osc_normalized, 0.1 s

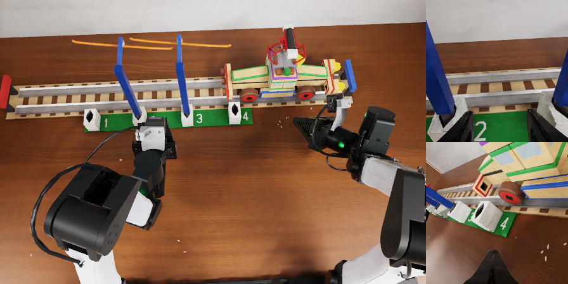R 395 -202 104, 61 73 -32, 44 -64 -63, 0. L 413 149 88, 98 -2 -19, -3 -100 -2, 42. Camera 29 22 899, 37 -1 -93, -4 -100 0

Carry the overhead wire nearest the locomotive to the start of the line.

[0.000, 0.000, 0.000, 0.000, 0.000, 0.000, 1.00, 0.002, -0.082, 0.000, 0.004, 0.001, -0.001, 0.09]
